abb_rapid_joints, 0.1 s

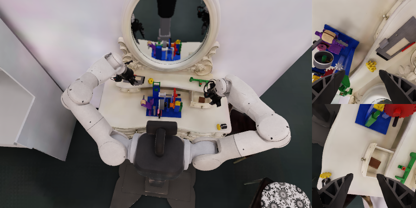R joints 77 -36 -83 -112 34 4 56, 387 -307 232, 19 10 -98, 94 28 21, 46. L joints -44 -52 61 -83 92 -28 46, 508 179 231, 20 -41 -89, 86 50 -4, 64. Camera -199 12 1242, 47 2 -88, 6 -100 1
T_ROB_R: MoveAbsJ [77.0,-35.7,-82.9,-111.9,34.0,4.4,56.3], vmax, fine, tool0;
T_ROB_R: g_MoveTo 46.4;
T_ROB_L: MoveAbsJ [-43.8,-51.9,61.4,-82.6,92.0,-27.9,45.7], vmax, fine, tool0;
T_ROB_L: g_MoveTo 63.6;

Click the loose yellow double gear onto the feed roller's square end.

T_ROB_R: g_MoveTo 46.7;
T_ROB_L: MoveAbsJ [-41.8,-54.2,60.3,-80.5,96.7,-20.9,46.6], vmax, fine, tool0;
T_ROB_L: g_MoveTo 63.9;
